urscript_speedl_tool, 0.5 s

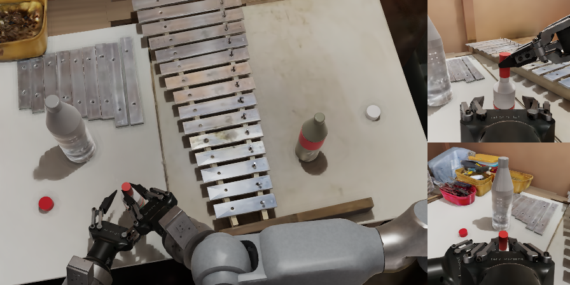R -169 1005 305, -61 52 60, 71 0 71, 17. L -172 1079 308, 29 37 88, 95 0 -32, 73. Camera 1153, 0 93 37, 100 0 0

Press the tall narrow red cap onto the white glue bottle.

speedl(in_tool([-0.004, 0.003, 0.002, -0.01, 0.00, 0.00]), a=5) # right
rq_move(255) # right
speedl(in_tool([0.000, 0.000, 0.000, 0.00, 0.00, 0.00]), a=5) # left
rq_move(85) # left
